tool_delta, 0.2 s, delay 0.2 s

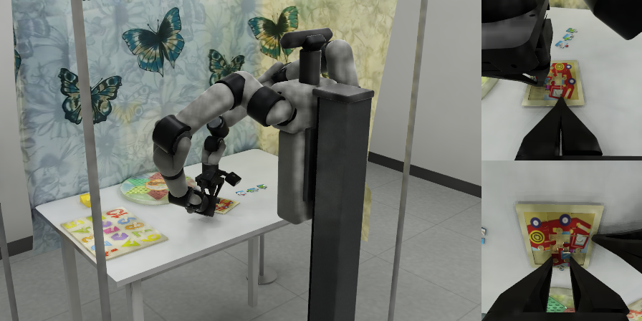R -102 797 1803, 0 100 1, -48 1 -88, 28. L -91 802 1736, 41 53 74, 87 3 -50, 0. Camera 818, 0 34 94, 100 0 0

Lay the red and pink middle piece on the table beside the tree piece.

R526465493499500515494 L482508500498495498500
